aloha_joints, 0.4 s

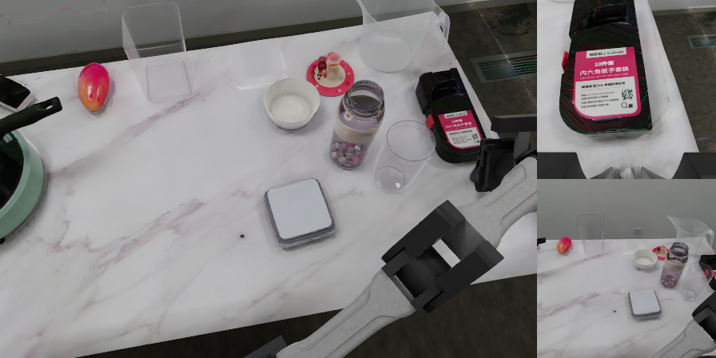R joints -84 151 137 -50 -36 -50, 132 -570 13, 62 -30 -73, -43 -90 0, 30. Camera -7 -1 804, 39 -22 -89, -49 -87 0
[-1.468, 2.641, 2.399, -0.868, -0.629, -0.869, 0.40]

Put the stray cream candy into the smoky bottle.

[-1.470, 2.631, 2.383, -0.869, -0.625, -0.878, 0.00]
